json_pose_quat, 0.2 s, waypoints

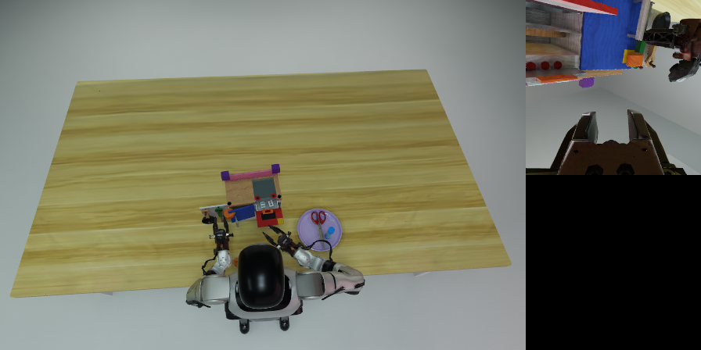R 223 -27 200, 64 77 3, -75 64 -15, 27. L 305 166 128, 99 11 7, -11 99 0, 26. Camera -110 -7 1299, 46 -1 -89, -4 -100 -1
{"right": {"position": [0.223, -0.027, 0.200], "rotation": [0.670, -0.341, 0.609, 0.253], "gripper": 0.027}, "left": {"position": [0.305, 0.166, 0.128], "rotation": [0.731, -0.037, 0.680, 0.040], "gripper": 0.026}}

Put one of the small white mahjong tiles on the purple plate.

{"right": {"position": [0.234, -0.025, 0.208], "rotation": [0.636, -0.477, 0.567, 0.216], "gripper": 0.028}, "left": {"position": [0.282, 0.160, 0.127], "rotation": [0.733, -0.035, 0.678, 0.037], "gripper": 0.027}}
